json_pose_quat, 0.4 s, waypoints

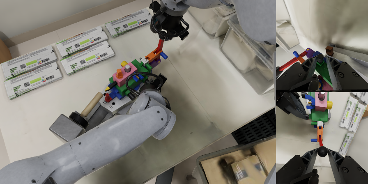R 531 -286 215, 20 2 -98, 95 25 20, 27. L 449 -188 108, 65 -36 -67, -20 76 -61, 25. Camera 117 23 809, 41 -21 -89, -47 -89 0
{"right": {"position": [0.531, -0.286, 0.215], "rotation": [0.072, 0.607, 0.789, 0.068], "gripper": 0.027}, "left": {"position": [0.449, -0.188, 0.108], "rotation": [0.301, -0.208, 0.889, -0.275], "gripper": 0.025}}

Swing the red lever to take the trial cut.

{"right": {"rotation": [0.073, 0.606, 0.789, 0.068], "gripper": 0.000}, "left": {"position": [0.446, -0.192, 0.109], "rotation": [0.297, -0.207, 0.890, -0.278], "gripper": 0.000}}
